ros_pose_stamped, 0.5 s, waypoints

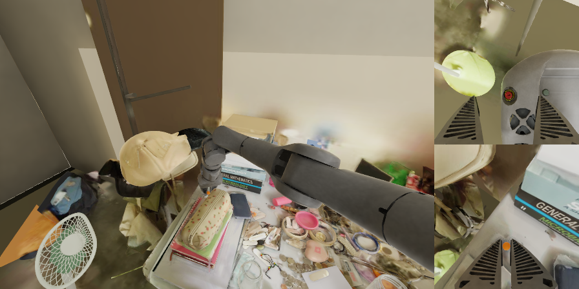R 661 62 21, 35 9 -93, 24 -97 0, 17. L 162 250 -256, 18 1 -98, 1 -100 0, 119. Base. Camera 47 23 645, 86 -1 -51, -1 -100 0
right_pose: {position: {x: 0.6607, y: 0.0615, z: 0.0206}, orientation: {x: -0.975, y: -0.121, z: -0.184, w: 0.021}}
right_gripper: {position: 0.0171}
left_pose: {position: {x: 0.1623, y: 0.2503, z: -0.2562}, orientation: {x: -0.996, y: -0.003, z: -0.089, w: 0.003}}
left_gripper: {position: 0.1192}
base: {forward: 0.0000, left: 0.0000, turn_left: 0.000}

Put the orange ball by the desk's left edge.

right_pose: {position: {x: 0.6613, y: 0.0601, z: 0.0210}, orientation: {x: -0.975, y: -0.122, z: -0.185, w: 0.019}}
right_gripper: {position: 0.0077}
left_pose: {position: {x: 0.1622, y: 0.2506, z: -0.2563}, orientation: {x: -0.996, y: -0.002, z: -0.089, w: 0.003}}
left_gripper: {position: 0.1191}
base: {forward: 0.0000, left: 0.0001, turn_left: 0.000}
